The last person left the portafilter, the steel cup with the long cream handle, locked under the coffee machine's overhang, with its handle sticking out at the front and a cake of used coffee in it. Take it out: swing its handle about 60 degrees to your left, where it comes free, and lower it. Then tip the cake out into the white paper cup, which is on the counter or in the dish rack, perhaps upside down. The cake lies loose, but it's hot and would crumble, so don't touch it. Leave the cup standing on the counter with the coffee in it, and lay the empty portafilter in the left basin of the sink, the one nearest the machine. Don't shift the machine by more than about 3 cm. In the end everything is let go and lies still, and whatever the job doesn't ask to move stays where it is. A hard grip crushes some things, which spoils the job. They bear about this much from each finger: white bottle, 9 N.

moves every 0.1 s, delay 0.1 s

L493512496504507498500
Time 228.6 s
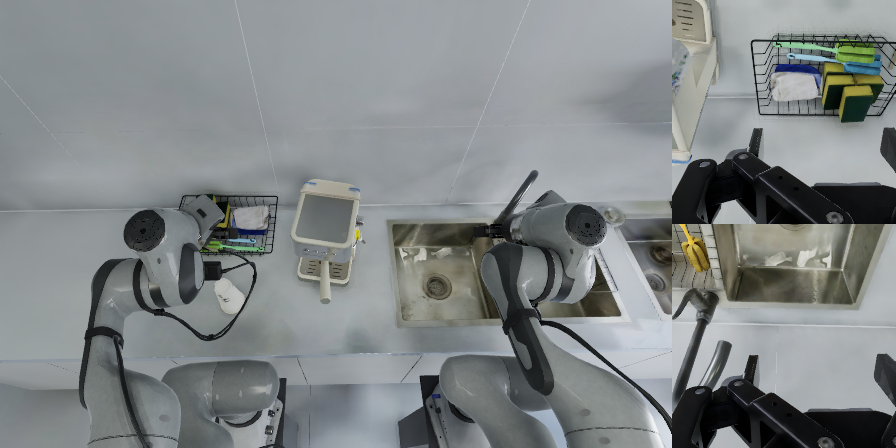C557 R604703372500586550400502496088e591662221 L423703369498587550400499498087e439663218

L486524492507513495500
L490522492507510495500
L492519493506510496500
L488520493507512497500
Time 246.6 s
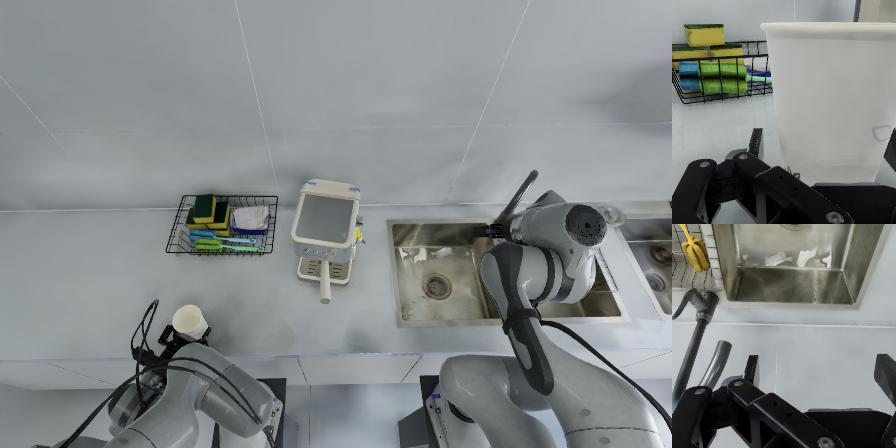C557 R604703372500586550400502496088e591662221 L392784339540505592592500460088e390676227

L491493477
L495480485501504502500
L494464486502507504500
L493448483501508507500
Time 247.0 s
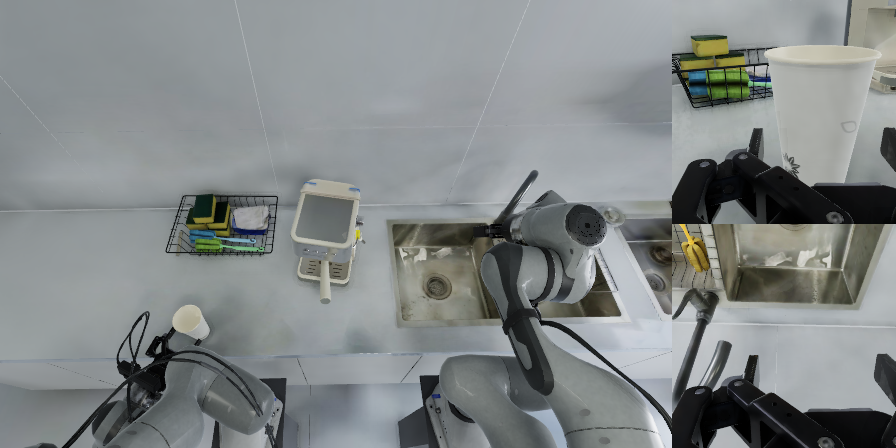C557 R604703372500586550400502496088e591662221 L388775329543505590590504457088e399665231

L497446487502509508500
L506457500503510509500e528467525
L508467505503511510500e521477522
L514479511504511512500
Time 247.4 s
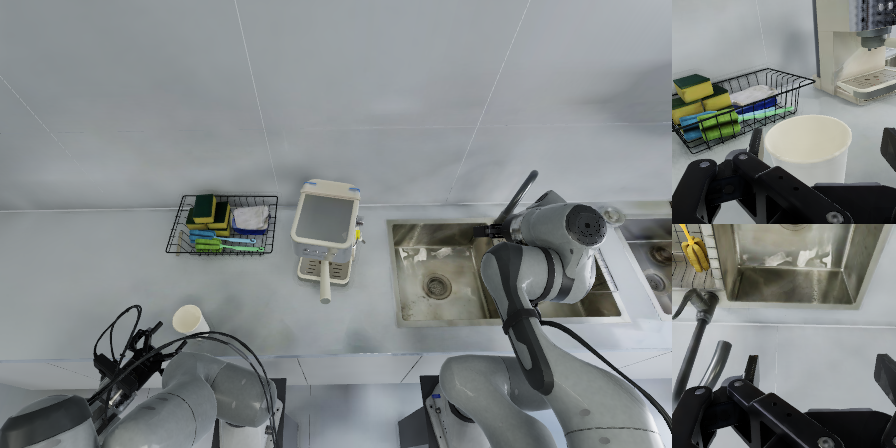C557 R604703372500586550400502496088e591662221 L389757327555509583581518444088e409649243

L519485513504512513500
L521488517504513512500
L519487517504513512500
L518487516504513513500
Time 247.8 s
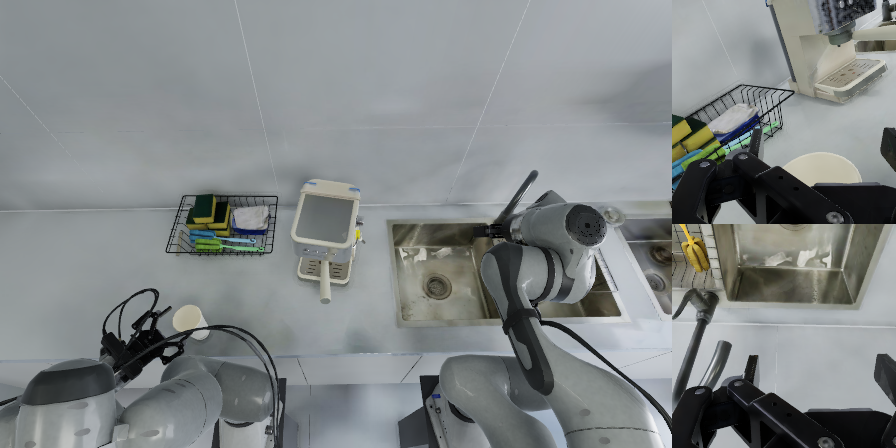C557 R604703372500586550400502496088e591662221 L396752333566516573566534433088e413643252

L519487516504513513500
L519488516504513513500
L518487516504512513500
L519487514504512513500
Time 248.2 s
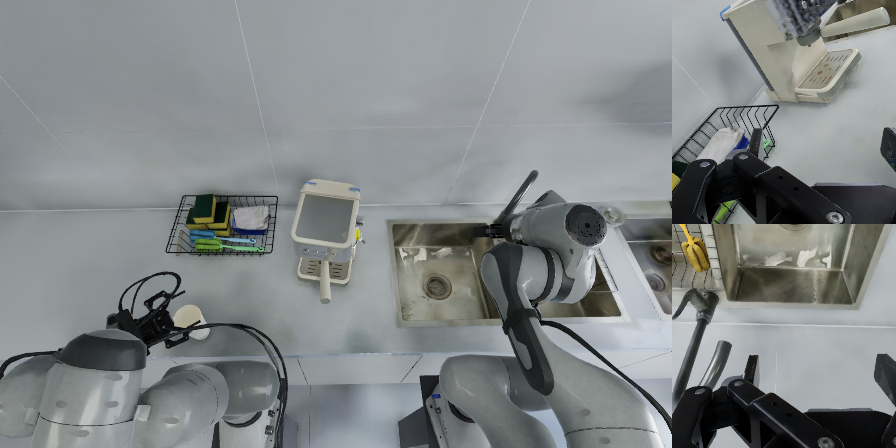C557 R604703372500586550400502496088e591662221 L404747340576526560543549424088e420639259

L520488514504512513500
L521492513503513513500
L522493513503513513500
L523494511504513513500
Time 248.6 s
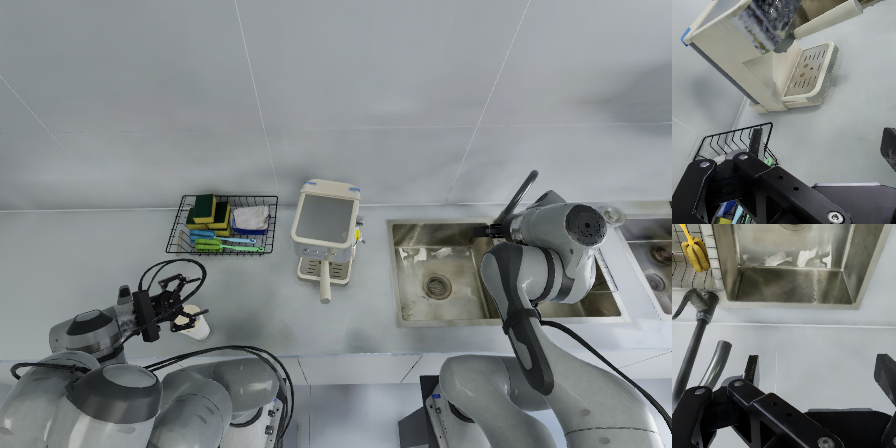C557 R604703372500586550400502496088e591662221 L414743347580540545515560421088e425641248

L523494511504513513500
L524496510504513513500
L525497510504513513500
L527499508504513514500
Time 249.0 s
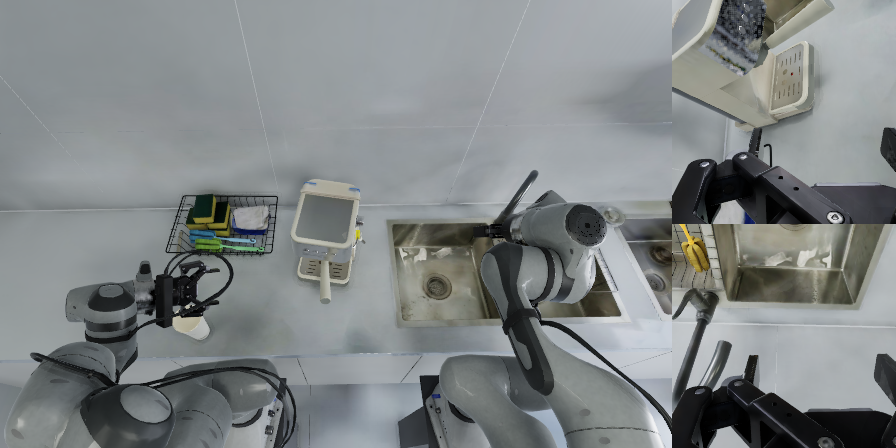C557 R604703372500586550400502496088e591662221 L424741352579553532487564425088e427643244

L527499507504513514500
L528501506504512513500e506503493
L528502506504512513500e505501496
L530504505504513513500
